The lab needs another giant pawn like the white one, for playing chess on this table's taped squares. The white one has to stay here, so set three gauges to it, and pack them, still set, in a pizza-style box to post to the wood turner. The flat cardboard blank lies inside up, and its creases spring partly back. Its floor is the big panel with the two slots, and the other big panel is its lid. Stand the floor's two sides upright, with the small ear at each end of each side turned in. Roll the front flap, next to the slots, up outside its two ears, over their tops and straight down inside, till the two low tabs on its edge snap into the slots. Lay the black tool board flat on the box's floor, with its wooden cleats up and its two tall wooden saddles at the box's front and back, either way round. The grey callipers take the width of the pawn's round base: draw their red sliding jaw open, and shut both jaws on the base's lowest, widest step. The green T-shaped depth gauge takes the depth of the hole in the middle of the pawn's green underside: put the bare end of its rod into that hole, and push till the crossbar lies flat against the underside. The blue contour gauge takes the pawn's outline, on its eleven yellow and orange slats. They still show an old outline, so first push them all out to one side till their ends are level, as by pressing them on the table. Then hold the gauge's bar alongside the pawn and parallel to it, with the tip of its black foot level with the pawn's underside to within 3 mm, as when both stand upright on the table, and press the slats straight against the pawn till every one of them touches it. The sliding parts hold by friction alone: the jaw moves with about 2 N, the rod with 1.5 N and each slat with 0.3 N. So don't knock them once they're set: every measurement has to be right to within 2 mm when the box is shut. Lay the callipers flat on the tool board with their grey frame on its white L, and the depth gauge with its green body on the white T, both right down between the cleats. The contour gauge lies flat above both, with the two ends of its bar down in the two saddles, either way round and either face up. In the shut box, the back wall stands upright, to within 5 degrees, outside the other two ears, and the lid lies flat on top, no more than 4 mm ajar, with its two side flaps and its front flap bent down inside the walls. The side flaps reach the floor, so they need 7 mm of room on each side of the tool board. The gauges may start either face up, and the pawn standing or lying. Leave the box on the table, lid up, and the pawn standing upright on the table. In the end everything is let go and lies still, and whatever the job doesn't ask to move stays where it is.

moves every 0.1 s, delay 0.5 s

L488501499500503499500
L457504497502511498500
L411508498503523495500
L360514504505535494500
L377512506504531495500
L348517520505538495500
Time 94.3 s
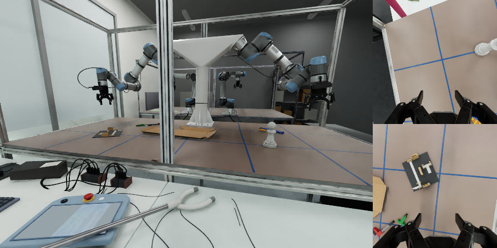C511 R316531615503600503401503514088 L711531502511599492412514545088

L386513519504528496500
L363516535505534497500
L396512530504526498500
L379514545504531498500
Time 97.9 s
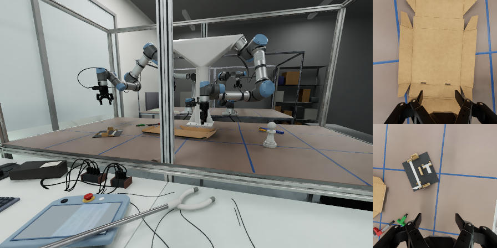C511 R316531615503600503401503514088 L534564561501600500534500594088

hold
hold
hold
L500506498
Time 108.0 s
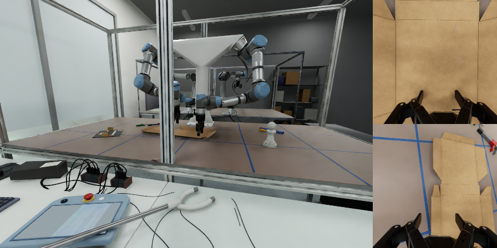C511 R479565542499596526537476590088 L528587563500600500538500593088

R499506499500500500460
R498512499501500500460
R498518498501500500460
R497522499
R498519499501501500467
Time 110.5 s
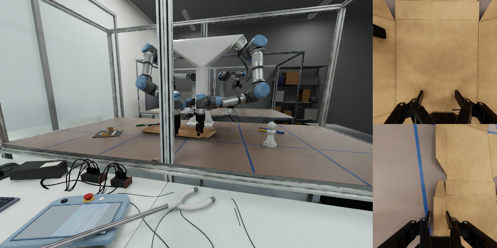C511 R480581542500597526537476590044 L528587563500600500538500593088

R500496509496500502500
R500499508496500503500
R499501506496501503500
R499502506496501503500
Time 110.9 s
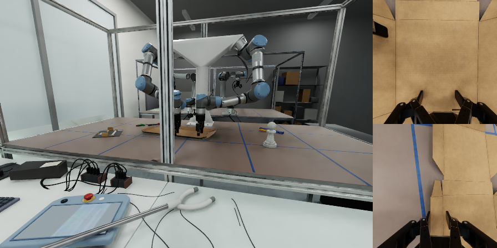C511 R481579545499597525537477590044 L528587563500600500538500593088

R498502505495501503500
R499502506495500503500
R499502505495500502500
R499503505495500502500
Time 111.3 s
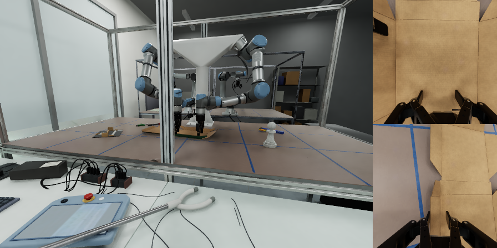C511 R482577546498598521537481591044 L528587563500600500538500593088

R499503505495500502500
R499503505495500502500
R499503505495500503500
R498503505496501502500
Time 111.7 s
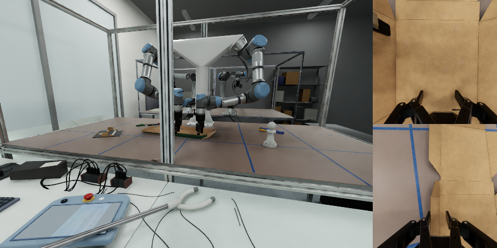C511 R482577547496598517538486591044 L528587563500600500538500593088

R498502504
R498502503
R497502502
R497503502
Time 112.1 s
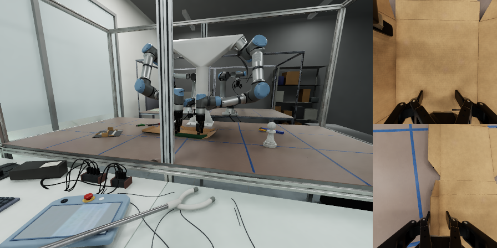C511 R482577548494599513538490592044 L528587563500600500538500593088

R497503502
R498502501
hold
hold
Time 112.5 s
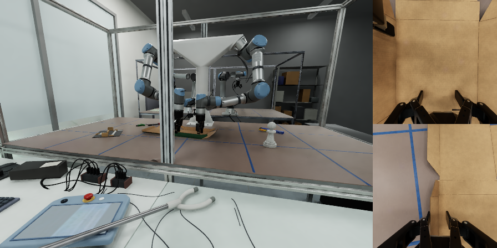C511 R482577549493599510538494592044 L528587563500600500538500593088

hold
hold
R500500500501499500460
R500500500501499500460
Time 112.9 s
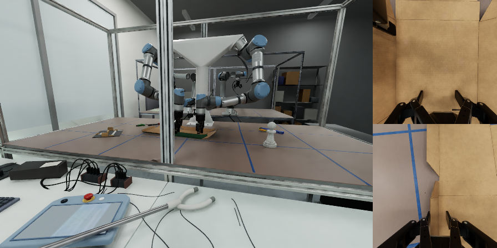C511 R482578549493599510539494592044 L528587563500600500538500593088

R500500500500500500460
hold
R501498498500500500466
R501498498500500500482
R501498498
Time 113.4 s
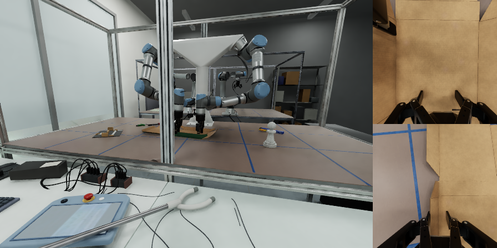C511 R482578549493599510538493592044 L528587563500600500538500593088

R501498498
R501498499
R501498499
hold
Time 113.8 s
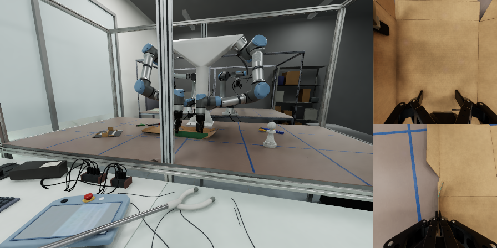C511 R481578549493599511538493592004 L528587563500600500538500593088

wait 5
L502501500
L502501500
L502501500
L502501500
L502501500
R500502500 L502501500
R500503500 L502501500
R500503500 L502501500
R500503500 L502501500
R499502501 L502501500
R499502501 L502501500
R499502501 L502501500
R499502501 L502501500
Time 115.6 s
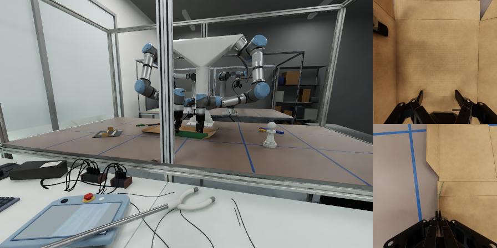C511 R482578549493599510538493592004 L528587563500600500538500593088

L502501500
hold
hold
hold
R500501501
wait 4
L500484501
L500467501
L502455493499501501500
L504447482
L507457477
L508469474
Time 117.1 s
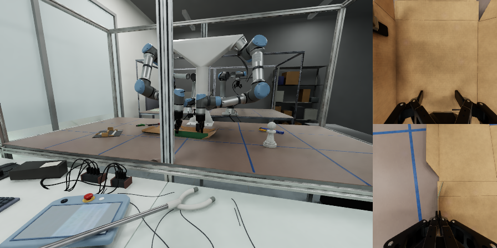C511 R482578549493599510538493592004 L528587563500600500538500593088

L508480474
L508487475
L507491475
L507493477
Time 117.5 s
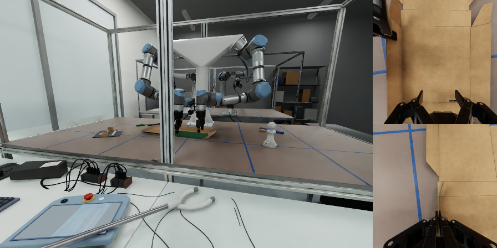C511 R482578549493599510538493592004 L529579562500600500538500592088

L507494477
L507495476
L507495476
L507495475
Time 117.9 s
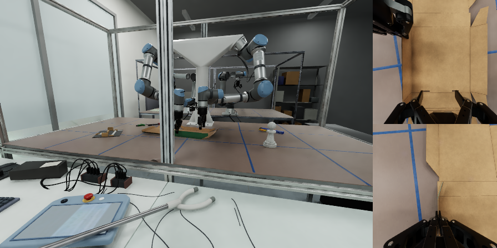C511 R482578549493599510538493592004 L531573556500600500538500592088

L507494475
L507495477
L506494477
L506494477
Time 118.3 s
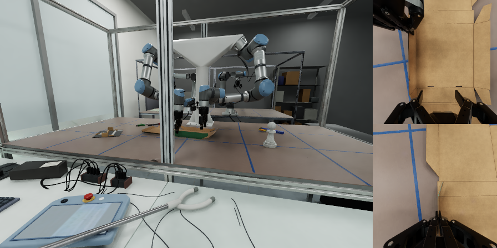C511 R482578549493599510538493592004 L533572551500600500538500592088

L506494476
L506494475
L506494475
L505494477
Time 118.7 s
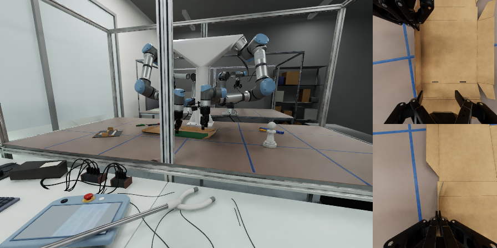C511 R482578549493599510538493592004 L536571545500600500538500592088

L503501483
L501507489
L499511494
L498515497
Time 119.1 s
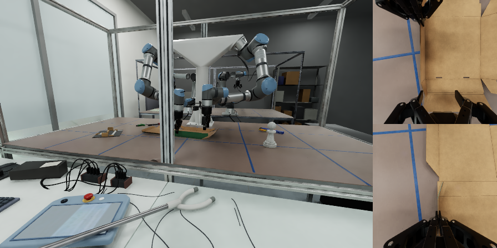C511 R482578549493599510538493592004 L538571540500600500538500592088

L498518499
L497519501
L497520502
L497521502
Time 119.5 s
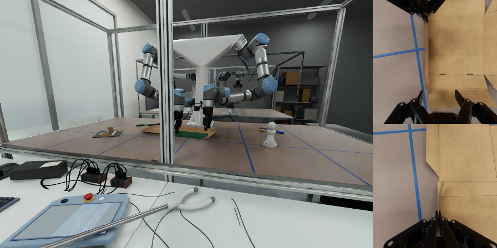C511 R482578549493599510538493592004 L539571536500600500538500592088

L497519502
L497514506
L498508510
L499504514
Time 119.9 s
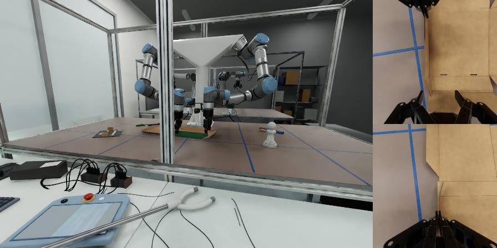C511 R482578549493599510538493592004 L540575536500600500538500592088

L501502516
L501500518
L501500520
L500499521
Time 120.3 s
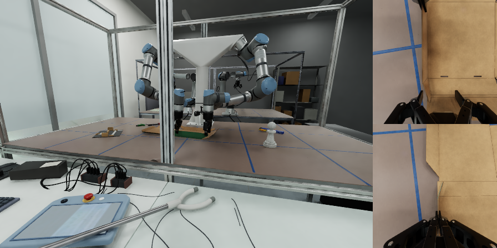C511 R482578549493599510538493592004 L540580536500600500538500592088

L500499522
L500499517
L502488510
L504476504
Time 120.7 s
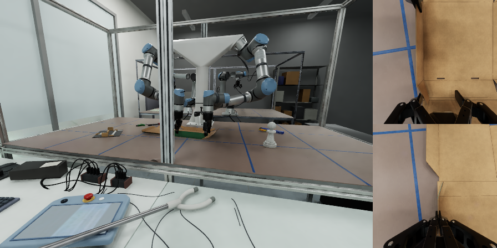C511 R482578549493599510538493592004 L540581540500600500538500592088

L506466500
L508458497
L506465496
L504475497
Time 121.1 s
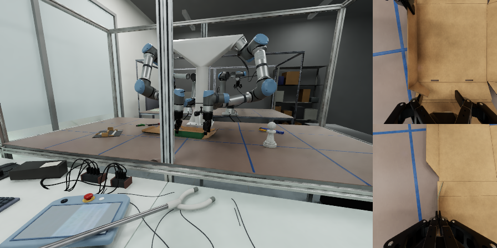C511 R482578549493599510538493592004 L540581545500600500538500592088

L502485497
L501491498
L500495498
L499497498
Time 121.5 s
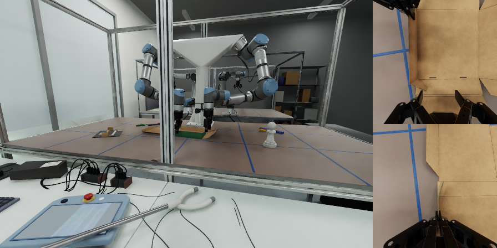C511 R482578549493599510538493592004 L542575546500600500538500592088

hold
hold
hold
hold
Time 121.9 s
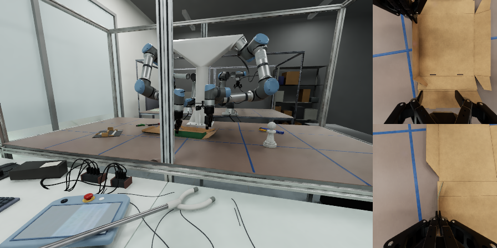C511 R482578549493599510538493592004 L543570545500600500538500592088

hold
L499501501500499500500
L500501502499496500500
L500501504498493500500
L501502507496488500500
L501502511495484501500
L502503513493479501500
L502502514492475502500
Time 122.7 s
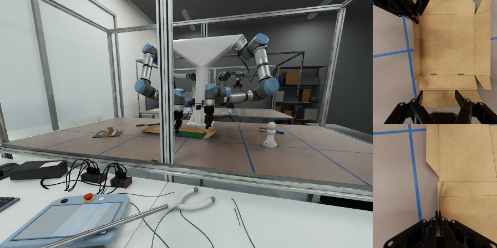C511 R482578549493599510538493592004 L542569545499600499538501592088

L502501516491471504500
L502500517490468505500
L501498518489465507500
L501496519489464508500
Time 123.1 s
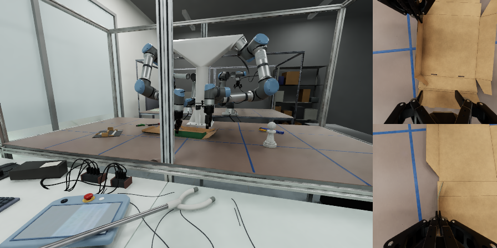C511 R482578549493599510538493592004 L542570546499600496530504595088

L501494519489463510500
L500492519489463511500
L500491519490463513500
L500489518490464514500
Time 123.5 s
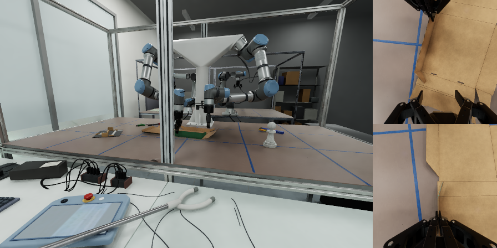C511 R482578549493599510538493592004 L542570549499599489507511599088

L500488517491466514500
L500488516492469514500
L500488515494473513500
L500489513495477512500
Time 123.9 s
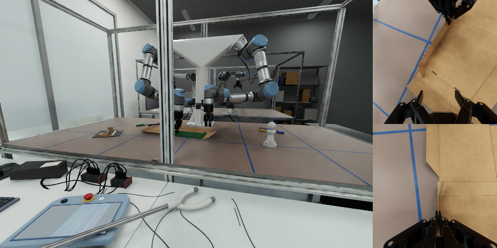C511 R482578549493599510538493592004 L542569553496598478475520595088

L501491511496481510500
L501493508497486507500
L501496505498491505500
L501498503499495503500
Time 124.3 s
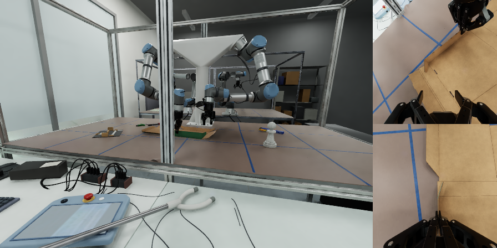C511 R482578549493599510538493592004 L542566557493595469447523582088

L502499502
L501500502
L501500502
hold
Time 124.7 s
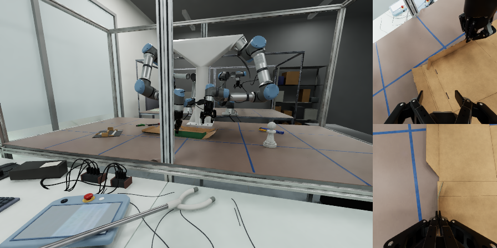C511 R482578549493599510538493592004 L541564560490593464432520570088

hold
hold
L501502504
L503506515499496502500
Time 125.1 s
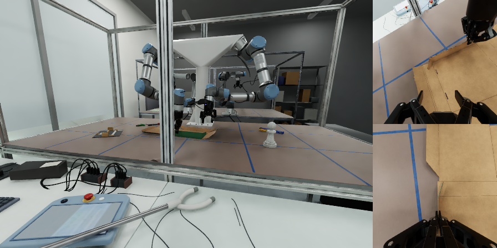C511 R482578549493599510538493592004 L542563560490592463429520568088

L506512531498491505500
L510517549497486508500
L513520564497481512500
L516520575497478515500
L518517579497477517500
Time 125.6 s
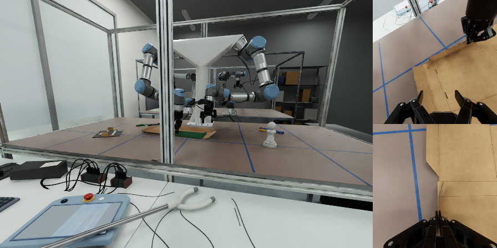C511 R482578549493599510538493592004 L542563561490592463429519568088

L519512577498478518500
L517508568499481517500
L514504553499485514500
L509502535500490509500
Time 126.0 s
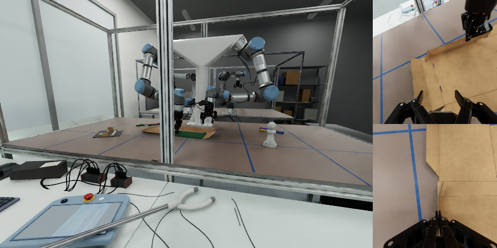C511 R482578549493599510538493592004 L544567571488591460422517560088

L505501520500494505500
L502500510500497503500
L501500504
hold
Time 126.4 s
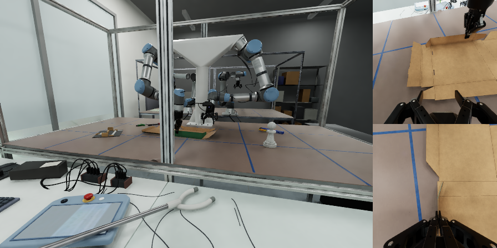C511 R482578549493599510538493592004 L548571589484588455411506544088

hold
hold
hold
hold
